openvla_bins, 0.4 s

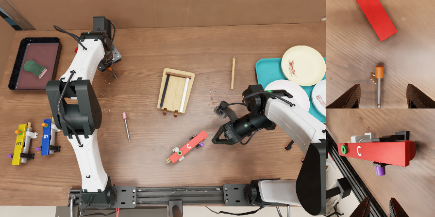R 186 109 691, -62 51 59, 62 -14 77, 20. L -232 -194 845, -17 4 99, 81 -57 16, 45. Camera 795, -3 -32 -95

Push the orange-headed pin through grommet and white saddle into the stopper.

128 128 128 128 128 128 52 127 130 142 128 128 127 122
